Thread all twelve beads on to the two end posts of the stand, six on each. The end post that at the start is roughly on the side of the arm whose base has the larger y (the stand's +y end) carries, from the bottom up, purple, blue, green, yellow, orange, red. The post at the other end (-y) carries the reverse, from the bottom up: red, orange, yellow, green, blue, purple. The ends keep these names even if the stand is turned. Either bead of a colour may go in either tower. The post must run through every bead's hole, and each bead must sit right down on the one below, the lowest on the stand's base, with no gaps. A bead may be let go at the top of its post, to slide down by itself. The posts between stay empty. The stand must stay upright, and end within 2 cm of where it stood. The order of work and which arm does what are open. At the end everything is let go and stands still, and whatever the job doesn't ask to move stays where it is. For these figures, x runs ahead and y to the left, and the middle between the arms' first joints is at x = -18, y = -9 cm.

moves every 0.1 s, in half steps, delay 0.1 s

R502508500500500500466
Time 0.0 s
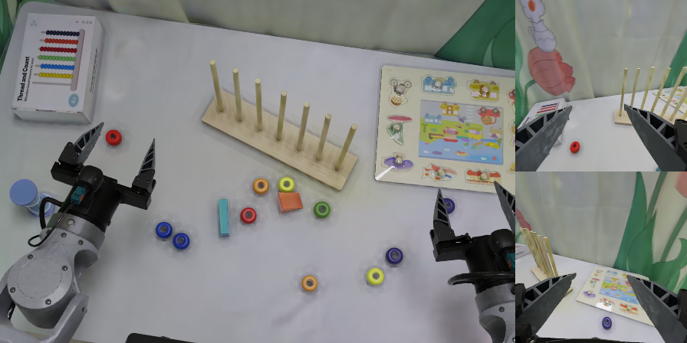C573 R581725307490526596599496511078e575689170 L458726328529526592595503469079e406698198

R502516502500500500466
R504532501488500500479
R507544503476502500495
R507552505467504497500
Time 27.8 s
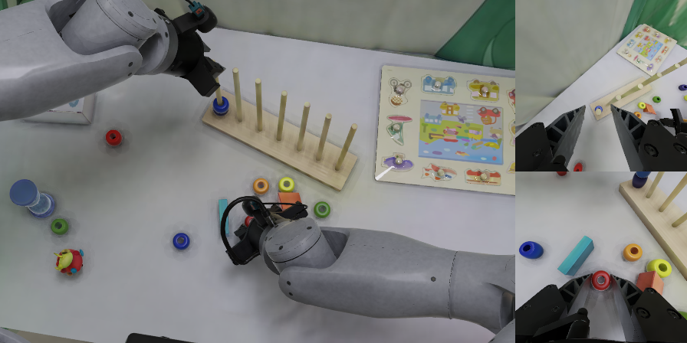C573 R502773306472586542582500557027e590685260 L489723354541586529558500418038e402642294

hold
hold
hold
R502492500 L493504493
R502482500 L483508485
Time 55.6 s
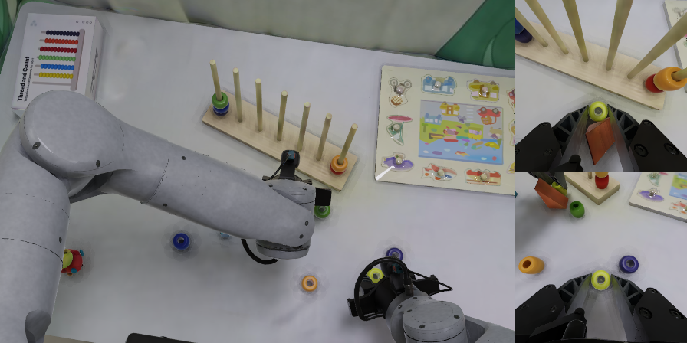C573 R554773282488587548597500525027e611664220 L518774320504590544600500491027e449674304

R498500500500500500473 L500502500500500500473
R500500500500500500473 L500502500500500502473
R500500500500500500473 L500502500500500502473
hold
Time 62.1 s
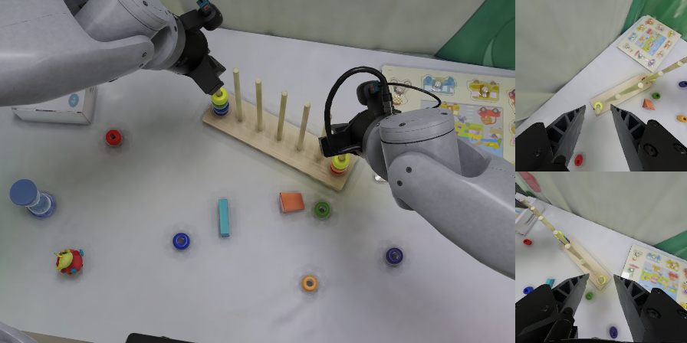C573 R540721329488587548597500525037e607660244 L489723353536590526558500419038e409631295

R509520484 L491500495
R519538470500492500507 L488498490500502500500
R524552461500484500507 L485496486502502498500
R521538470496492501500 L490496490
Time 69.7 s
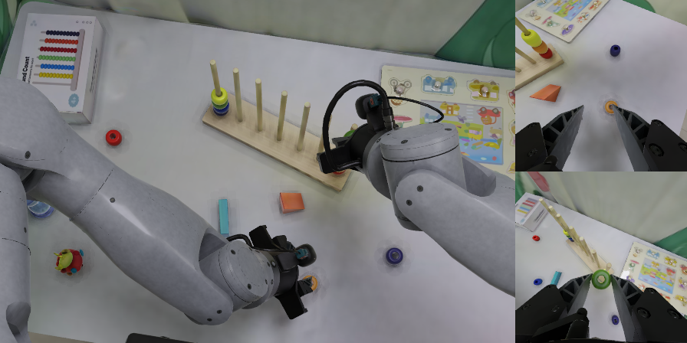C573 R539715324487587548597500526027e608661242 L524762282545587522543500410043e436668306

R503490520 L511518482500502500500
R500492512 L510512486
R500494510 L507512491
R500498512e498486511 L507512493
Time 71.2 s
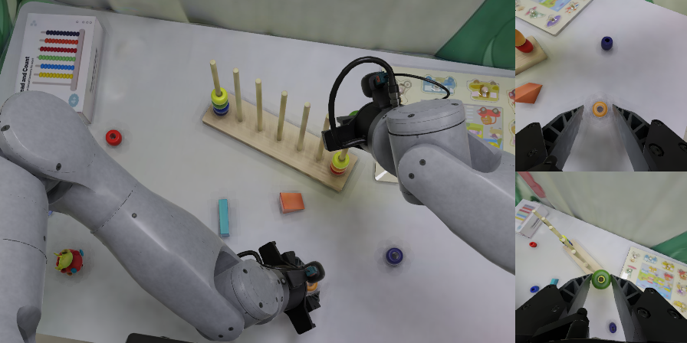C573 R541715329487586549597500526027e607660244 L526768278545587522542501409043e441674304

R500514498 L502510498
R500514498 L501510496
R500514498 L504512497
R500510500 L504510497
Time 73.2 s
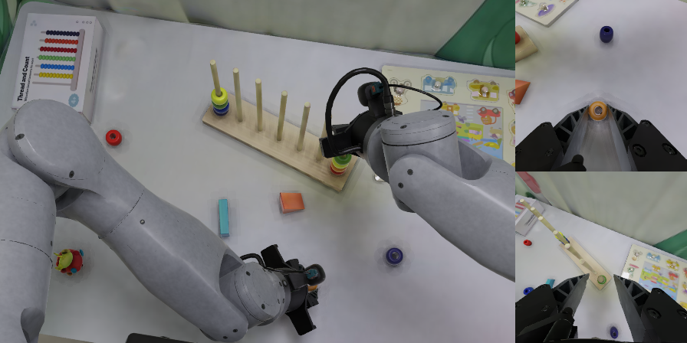C573 R541721329487586549597500525037e607660245 L527774277545587521541500409027e442676304

L499486504
L497472507
L492454524
L484442535500496498490
L487454531
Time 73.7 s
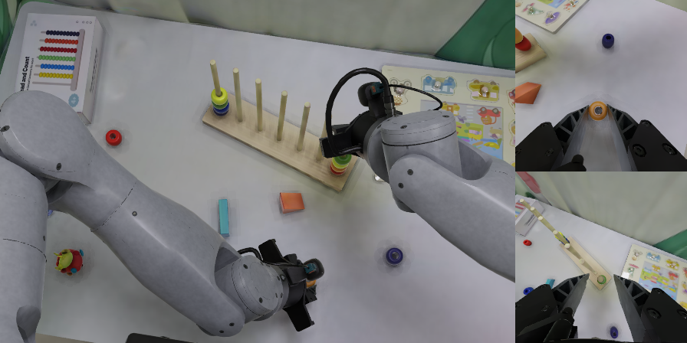C573 R541721329487586549597500525037e607660245 L525766281545587521542500409027e439672305

L486458535
L481454542500496500490
L477446555502494500490e445466497
L486464535e459484495
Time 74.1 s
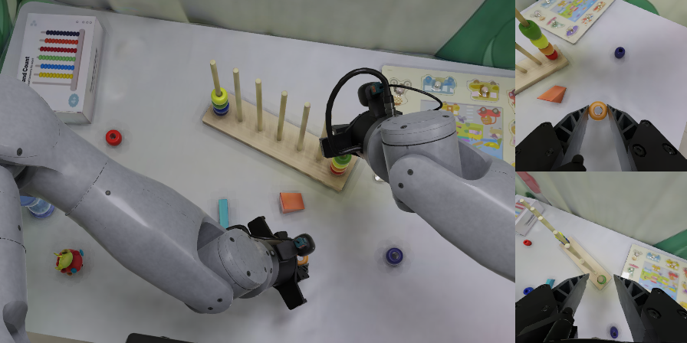C573 R541721329487586549597500525037e607660244 L521757288544587521544500410027e431664306

R503504491e504488497 L484466537502494498490
R504506485e504488489 L479458542
R507504483 L475450555500496500490
R506502489 L484466539
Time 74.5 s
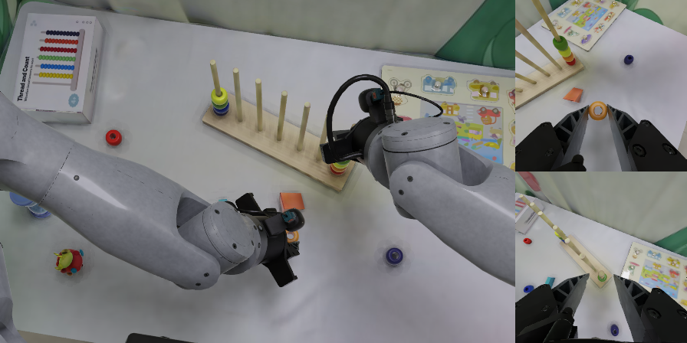C573 R541722327487586549597500525037e608659243 L517750296544587522546499411027e423659304

R500514476500496500506 L485466541502494498490
R494522465500492500507 L477460544
R492528453498492500500 L473450557502494500490
R495518468 L482466540
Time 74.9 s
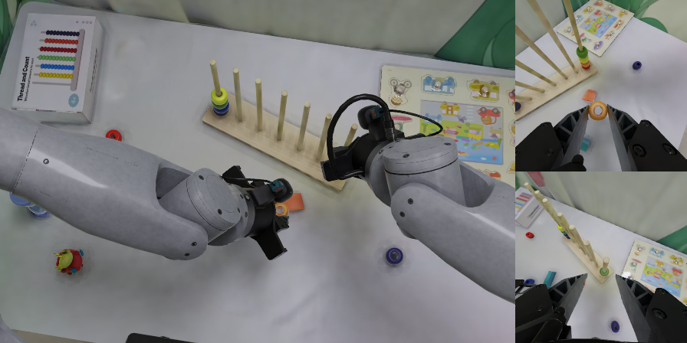C573 R540725320485586548596500529044e609659239 L512743305543587524548500413027e416653302

R477524471498494500500 L486466539e467492485
R460532468500490498500 L479460544500496500490e460488480
R446538458498486500500 L474452559502492498490
R461526472498490500500 L482468540
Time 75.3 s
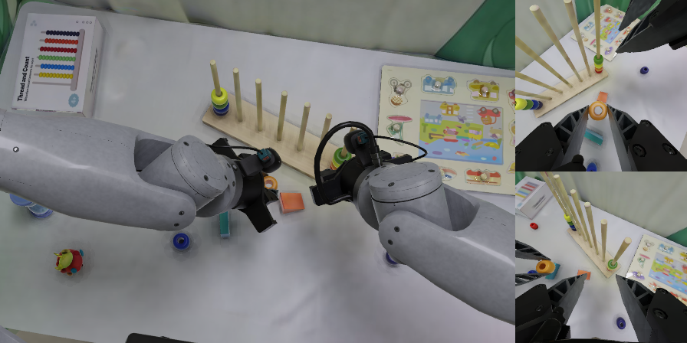C573 R534731314483586547594500534044e608661239 L508735312543587524550500413027e409649299

R458524477500490500500 L483468541502496498490
R446528479502488500500 L477460546500496500490
R432534471498486500500 L474452561502492500490
R452522482498490500500 L485466543
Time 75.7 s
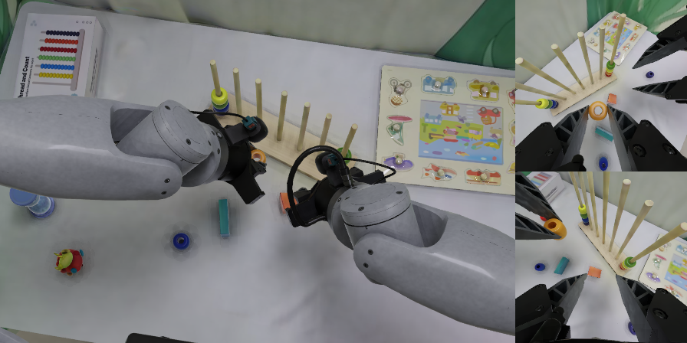C573 R525737310480587546592499540044e606665244 L504728321542587526552500415027e405645296

R451520484498490502500e482532525 L483468541
R443526485500490500500e475540533 L476464549500496500490
R430532480500488500500 L470456564502492500490
R449520486500490502500 L483470541
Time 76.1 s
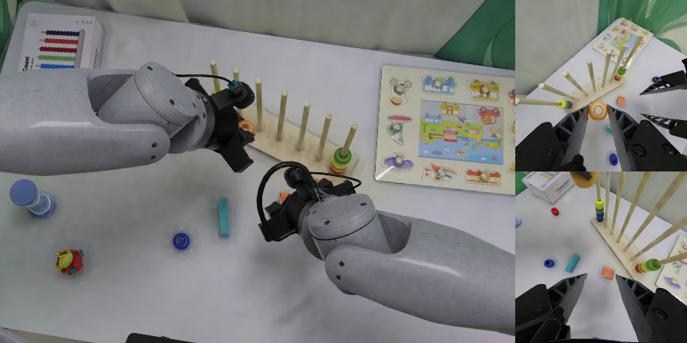C573 R514741307477587545589499546044e602671250 L500722330541587526555500416027e402642294

R451522486498490502500 L481474546
R443526489500488500500 L475474555502496498490
R428530484500486500500 L469468570502492498490
R449520488500490500500 L479480544
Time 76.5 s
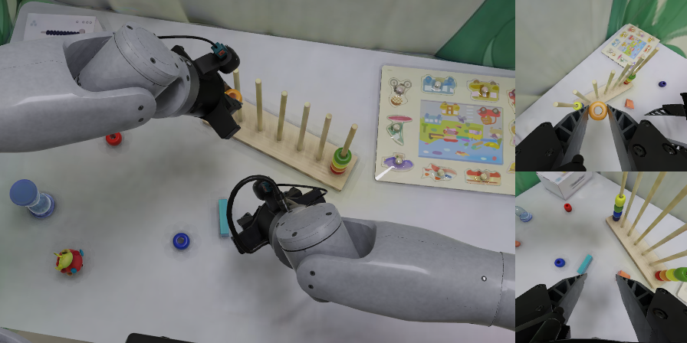C573 R503746304474587543585500552044e596677257 L495717340541587527557499418027e400641292

R451520486500490500500e469534519 L483488541
R443526487500490500500e459542521 L481496542
R428530482498488502500 L478496550502496502490
R450520490500490500500 L485498533e509484503
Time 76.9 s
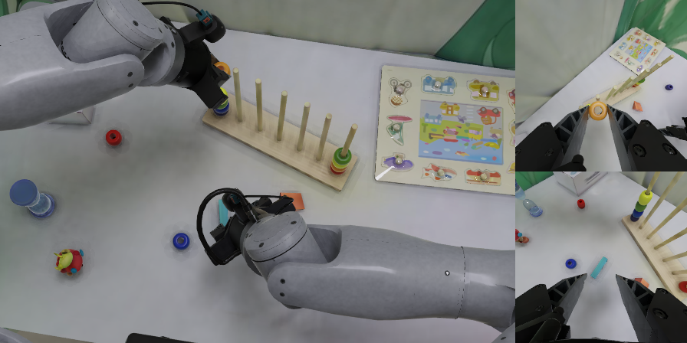C573 R493751301471587541581500558044e589684262 L492715349541587529558500418027e400640292

R453524488500490500500 L491502520e509482503
R445532489500490500500 L491502520
R436536482500488500500 L491504520
R453524488500490500500 L494502513
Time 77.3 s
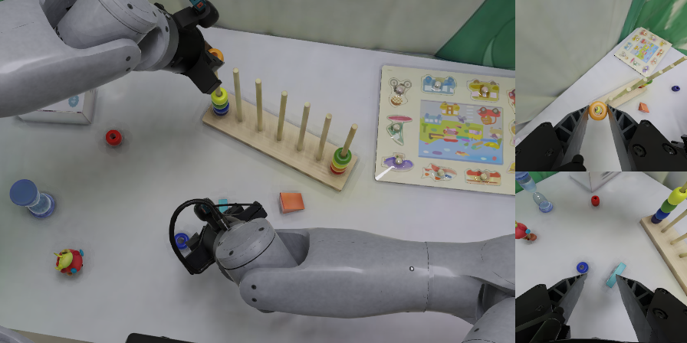C573 R483757299469587539577500563044e581689265 L490716353540587529558501419027e401638293

R464524490500492500500 L497502505
R469526495e473526498
R470526493500496500500e475526496 Le506482501
R475520494 Le508478501
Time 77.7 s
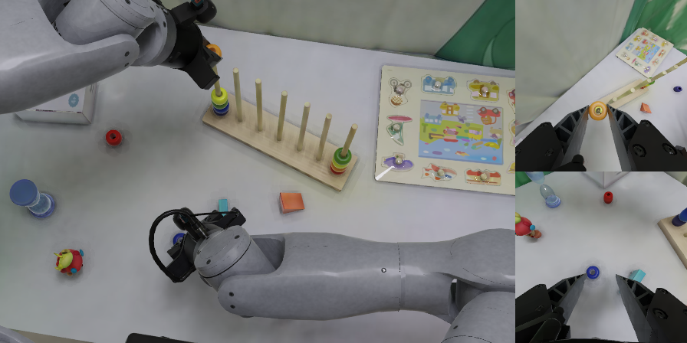C573 R476762298467587538575499566044e576693267 L490716353541587529558500419027e402637293

R481516497500496500500
R487512496
R492510499
R492510499
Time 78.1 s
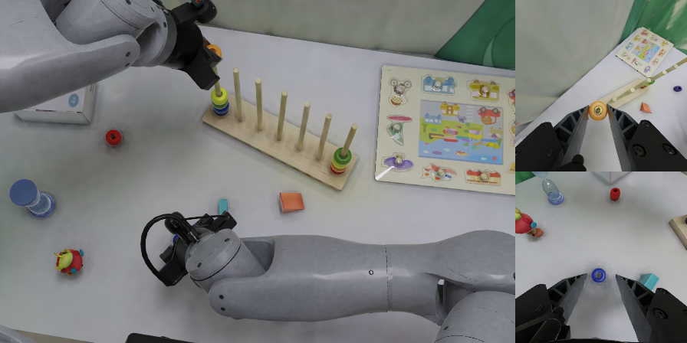C573 R474764297467587537574500567044e573695267 L490716353540587529558501419027e403635293

R490512500
R490512500 Le508484501
R490512500 Le508482501
R494508499
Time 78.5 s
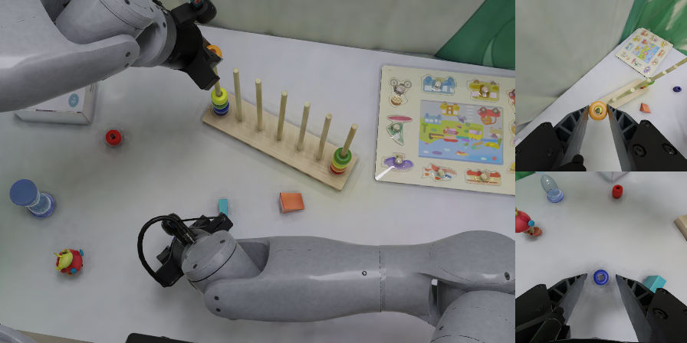C573 R472767297467587537574500567044e571696267 L489716354540587529558501419027e403634293

R496504501
hold
hold
hold
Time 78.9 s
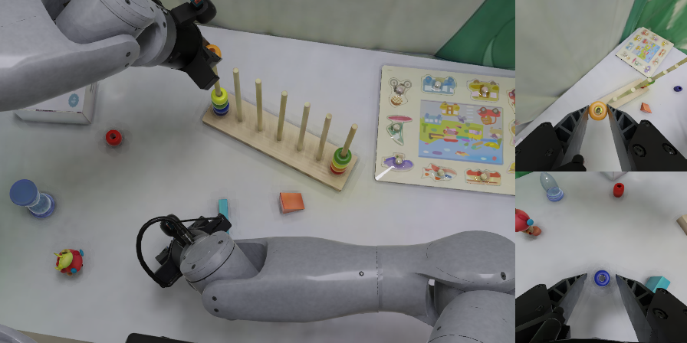C573 R472767297467587537574500567044e571696267 L489716353540587529558500419027e403633293

hold
hold
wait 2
R500504500 L500506500
R500508502 L500512500
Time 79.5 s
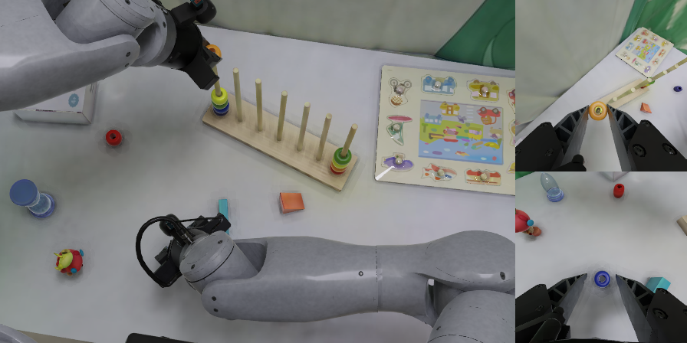C573 R472767297467587537574499568044e571696267 L490716354540587529558500419027e404633293

R500510500 L498514500
R500510500 L498514500
R500512500 L500516500
R500510502 L500512498
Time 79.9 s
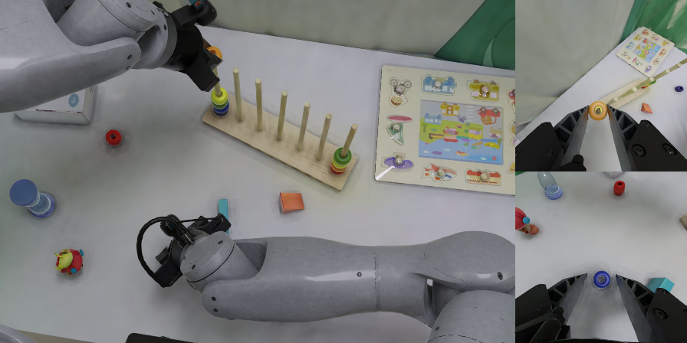C573 R472770298467587537574499568044e570697267 L490718354541587529558500419027e404634293

R500510500 L498512500
R500510500 L498514500
R500510498 L496514501
R500510500 L498516498
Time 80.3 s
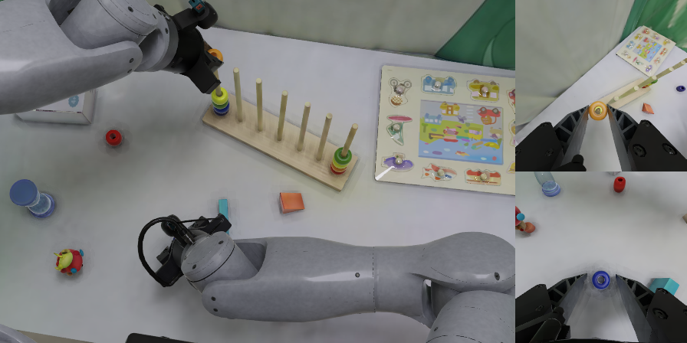C573 R472771298467587537574499568044e570697267 L490720354541587529558500419027e404635294

R500512500 L498516500
R500510500 L498514500
R500504498498500500460 L498508500500500500514
R500502498498500502460 L498504500500500500512
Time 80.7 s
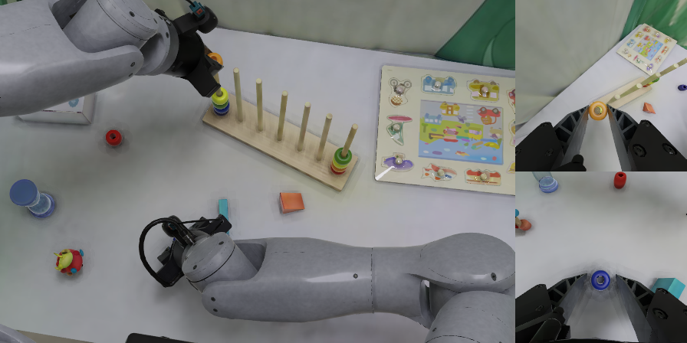C573 R472773298466587537574500568029e570697267 L490722354541586529558500419028e404636294

R500500500500500500471 L498504500500500500509
R502500502500502500473 L498504500
R500500500500500500473 L498504500
R500500500500500500473
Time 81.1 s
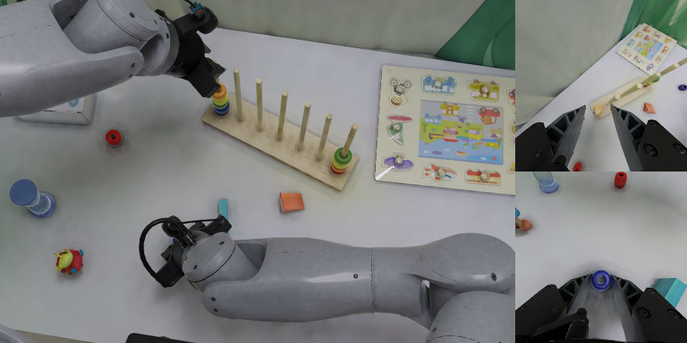C573 R472773298466587537574500568027e570697267 L490723353541587529558500419037e404636294

hold
hold
R504488501 L491506497
R507474503 L485510494
R516452509500504500490 L476520488498496500506
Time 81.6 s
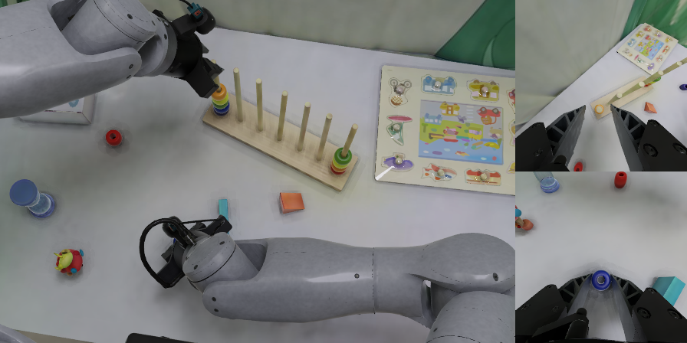C573 R472771297466587536574500568027e571696267 L488724353541586530558501419037e403636293

R525438514500508500490 L469526485498490500506
R518454513502506502490 L478520488498492500500
R525458514502508502490 L478522488500492500500
R537450516500510500490 L470526489500488500500
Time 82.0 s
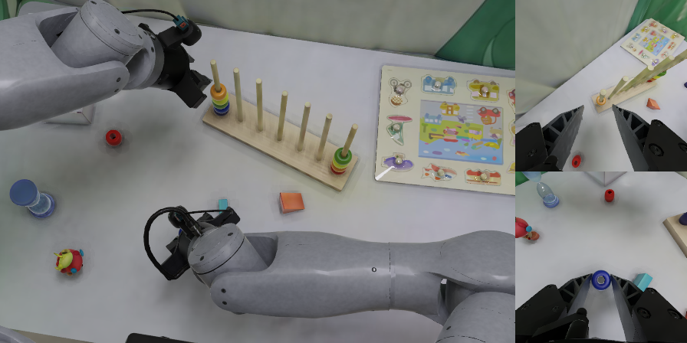C573 R477762299468587538577500564027e576693266 L483728352539586532563501422043e399638291

R542440523502510502490e536486484 L462532482498486500500
R545444525502512502490e535488480 L463530486500484498500
R548448522500514500490 L463532486498484498500
R548448522502512500490 L463532486498486500500
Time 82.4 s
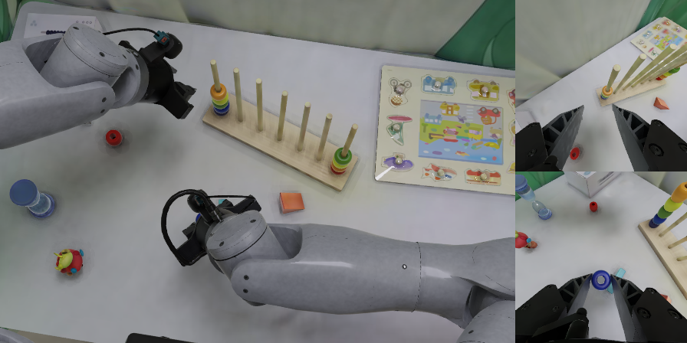C573 R486751303471587540582501557027e582690264 L475734349535586536571500430043e395642288

R549448526502510500490 L466530490500486500500e477526482
R551450526502512500490 L463532488498486500500e477528482
R552448530502512500490 L464532490498486500500
R551448528502512500490 L464530492500486500500
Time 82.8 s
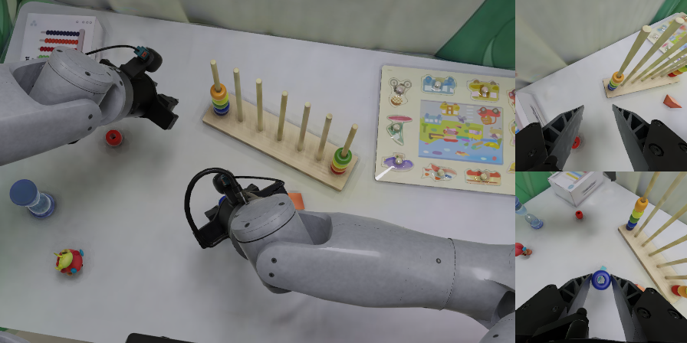C573 R496741307474587542586501551027e589684261 L467740348531587539578500438043e391646284

R554448531504512499490 L464532490500484500500
R553450527502512500490 L464532490500484500500
R556450529502512500490 L466534490498486500500
R554450531502512500490 L464534492498486500500
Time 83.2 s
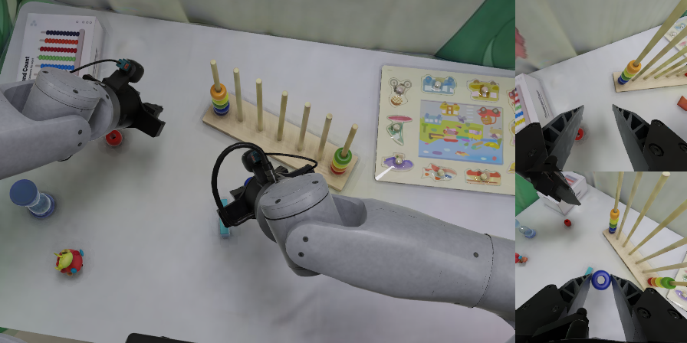C573 R506731312478587544590501544027e595678258 L460746346527586543584500446043e388648282

R554452531502512500490 L462534494498486500500
R556452531504512499490 L462536494498484500500
R558454531504512499490 L464536494500484500500
R556456531502512500490 L464536492500486500500e492520487
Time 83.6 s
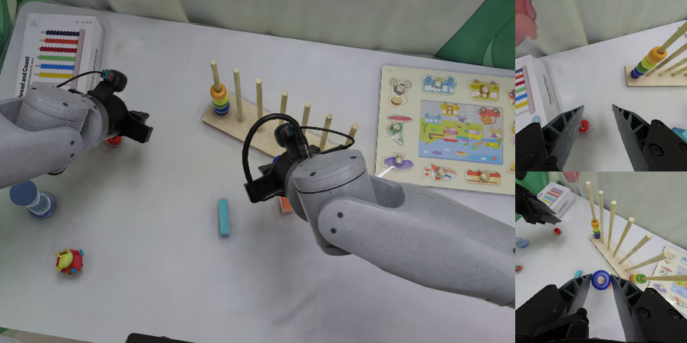C573 R517722318482587546593500536027e600672255 L453753346522586545590500456043e387651280

R558460533502512500490 L464538494498486500500
R563464536502514500490 L467538497498484500500
R560470532502512500490 L471534497500486500500
R540480522502508500490 L483522495500492500500
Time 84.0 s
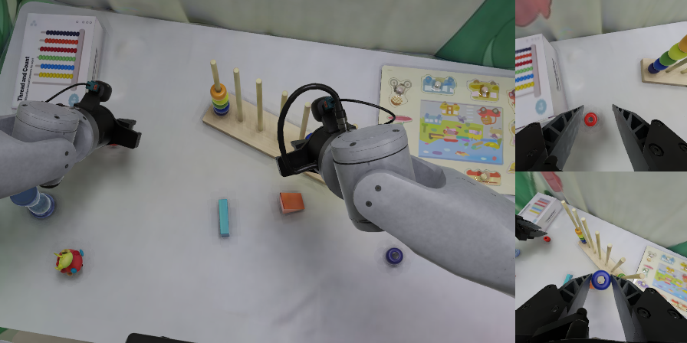C573 R528716324485587548596500529027e603667251 L446760345518586547594500466043e386654279

R533490517 L485520496498494500500
R533494517500504500490 L486520500
R536494518 L489520498500498500500
R527496514 L491516497500498502500
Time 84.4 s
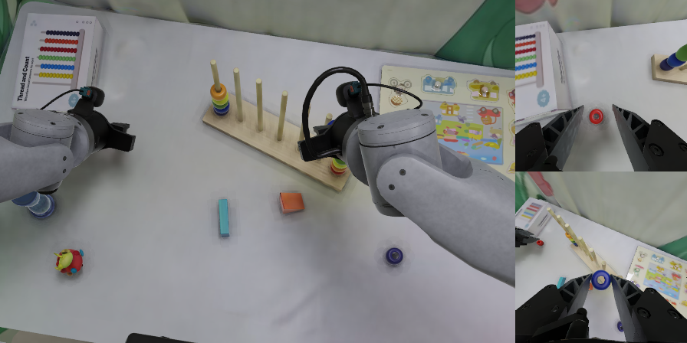C573 R534714327486587548596501526027e605665248 L443764345516586548595500469043e386655279

R522496510502504500490 L493512497
R517498507e505482495 L496508499
R513500506e505480495 L498508500
R518500509 L500508500
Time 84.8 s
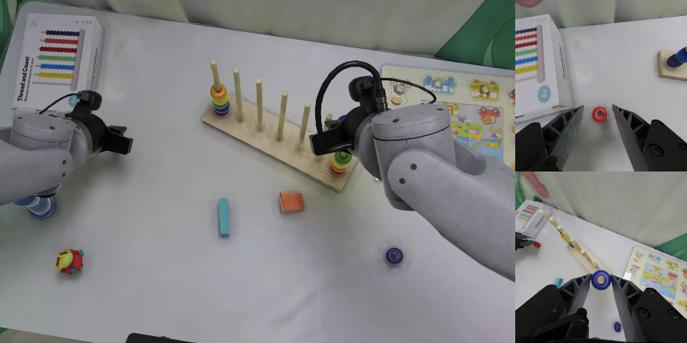C573 R537714328487587548597501525027e606663246 L442766345515587548595500470043e386656279

R515500508 L500508500
R515502506 L498508498
R513502506 L498508498
R509502505 L500506500
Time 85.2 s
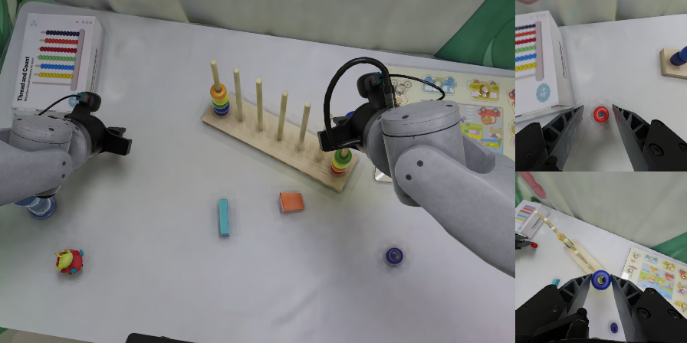C573 R540714329487587549597500525027e606662245 L441768345515587548595500470043e387657279

R504500501
Le497506496
Le497506494
hold
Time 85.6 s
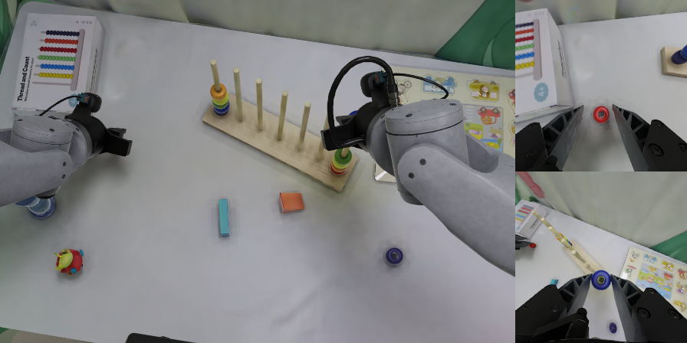C573 R540715329487587548597500525027e607662245 L441768345515587547595500469043e387657279

hold
hold
R500504500 L502502498
R500510498 L503506493
R499514496 L504510489
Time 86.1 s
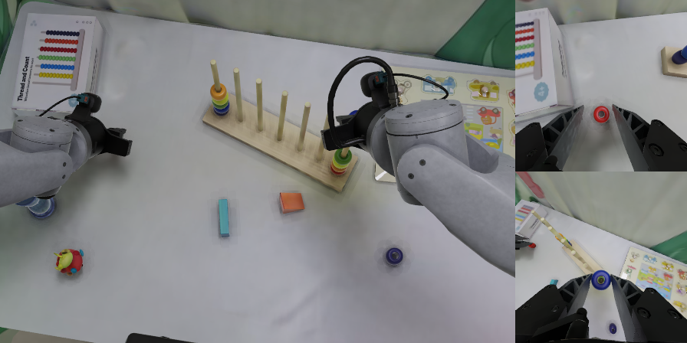C573 R540715330487586549597500525027e607662245 L441769344515587548595501470043e387658279

R499516496 L505512491
R500516498 L505514491
R500512498 L503512495
R502512500e500490502 L501512496
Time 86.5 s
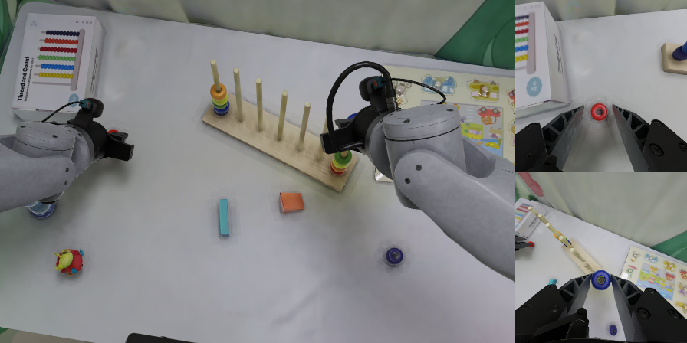C573 R540717329487586549597500525027e607663244 L442771343515587548595500469043e387659280

R502514500e500488502 L502512498
R502508502 L501512496
R502510500 L504512497
R500514500 L502512498
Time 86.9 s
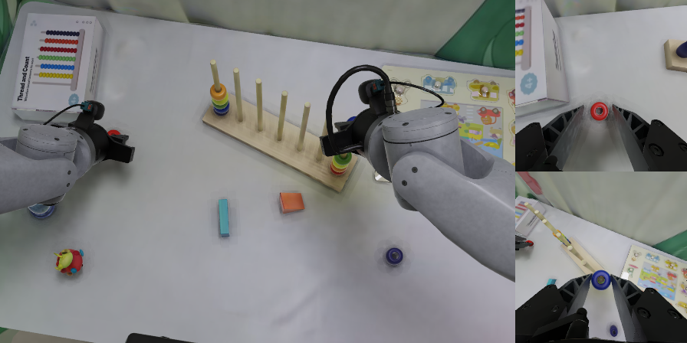C573 R540719329487586549597500525027e607662244 L441773343515587548595501470043e388659280

R500514498 L502510498
R500508500498500500514 L502508498500500498460
R500506500498500500511 L504504497500500498460
R500504500500500500509 L504502497500500500472
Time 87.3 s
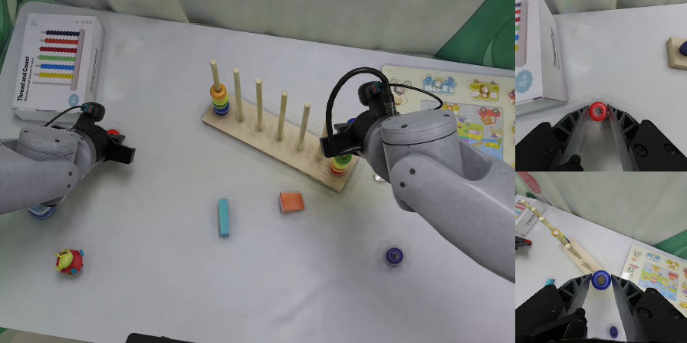C573 R541721329487586549597500525037e607662244 L441774343515586548595500470028e388660281

L504502497500500500473
L504502497498500500473
L503502495498500500473
L502502498
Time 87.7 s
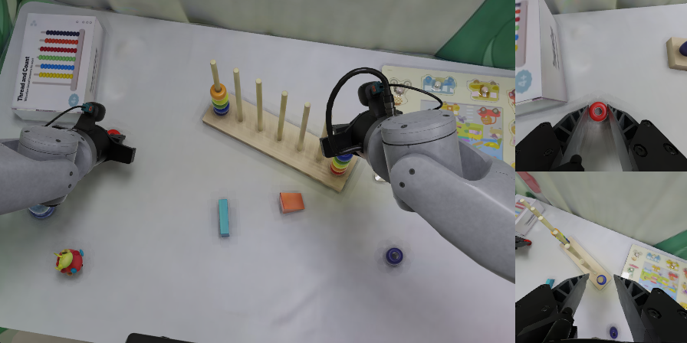C573 R541721329487586549597500525037e607662244 L442774343515587548595500470028e388660281

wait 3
R503506491 L502488498
R508512485 L504474497
R515526471498500500506 L513448506502506500490
R520536462498500500506 L520432511502514498490
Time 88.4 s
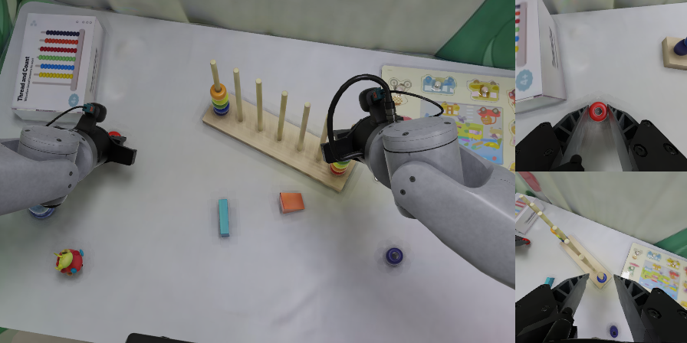C573 R542724326487586549597500525040e608662241 L443770341515587546595500468028e387658279

R517528471 L516446513504510497490
R515530471 L519446515504510499490
R517536467 L528438509502516500490
R519546456 L535424516504518497490
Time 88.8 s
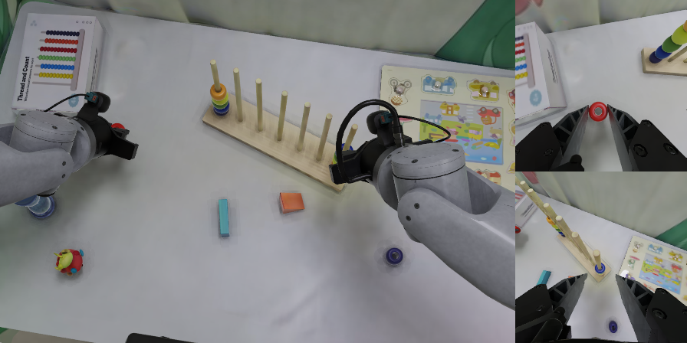C573 R545730320487586549597500526043e609662235 L448759342521587544591500458028e385655277

R513528471 L520452513504510499490
R514528473 L523452514504510499490e494500491
R517534471 L532444511500514500490e495498493
R521544458 L541432515502516498490
